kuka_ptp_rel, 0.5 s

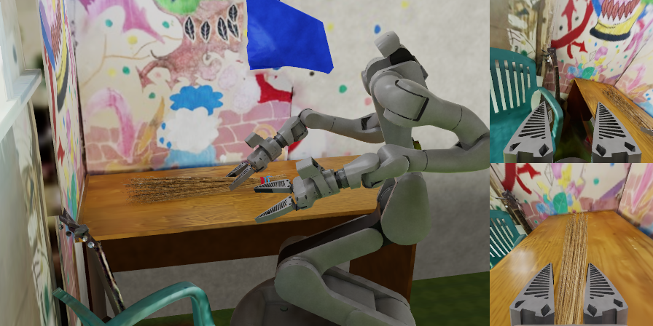R joints -90 -35 7 -130 38 -51 11, 519 -178 31, 71 43 -56, 44 -89 -12, 84. L joints 141 -18 -9 -167 -16 30 -11, 357 267 155, 93 2 -36, 14 -94 31, 118. Camera 195 1716 815, 13 -93 -34, -99 -14 0

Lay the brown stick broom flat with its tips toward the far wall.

R: PTP_REL {A1 -0.01, A2 -0.04, A3 -0.01, A4 0.12, A5 0.11, A6 0.12, A7 0.01}
R: GRIP(119.7)
